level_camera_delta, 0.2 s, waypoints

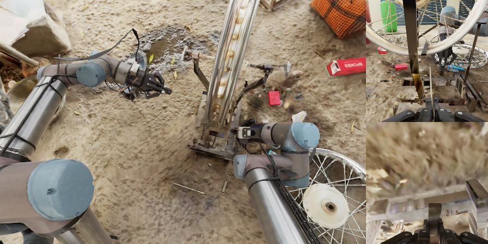R 183 777 193, -46 85 26, -48 1 -88, 14. L -111 666 346, 88 40 -26, -29 0 -96, 4. Camera 851, -7 95 30, 100 7 0

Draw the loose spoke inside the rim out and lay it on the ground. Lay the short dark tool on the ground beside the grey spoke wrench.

R508492444500500500486 L499536402501500504496
